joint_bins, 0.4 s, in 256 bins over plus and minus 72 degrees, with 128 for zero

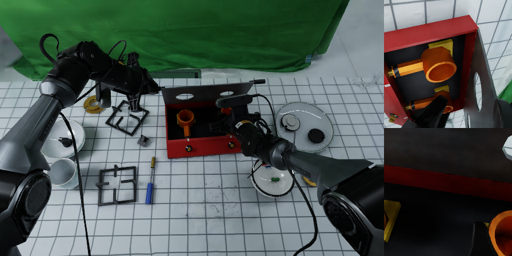R joints 27 123 -69 33 -21 -29, 497 -83 42, 77 21 -60, 27 -96 1, 36. L joints -9 119 -107 -27 58 -90, 498 128 157, 34 -47 -81, 94 9 34, 12. Camera 89 18 676, 49 1 -87, 1 -100 0

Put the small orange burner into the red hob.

128 127 130 126 127 130 0 128 128 128 128 128 128 0
